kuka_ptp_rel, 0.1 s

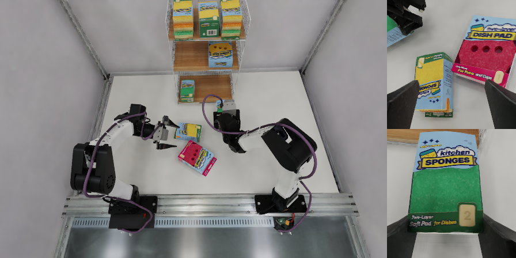R joints 39 105 41 37 35 11, 388 -105 64, 93 2 -38, 5 -100 6, 68. L joints -8 85 50 -40 70 97, 257 122 139, -3 -94 -34, -92 16 -37, 80. Camera -158 15 939, 49 3 -87, 0 -100 -4

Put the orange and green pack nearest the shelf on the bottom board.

R: PTP_REL {A1 0.03, A2 0.04, A3 -0.05, A4 0.09, A5 0.07, A6 -0.18}
R: GRIP(27.9)
L: PTP_REL {A1 -0.06, A2 -0.04, A3 -0.14, A4 0.40, A5 0.02, A6 -0.23}
L: GRIP(80.1)
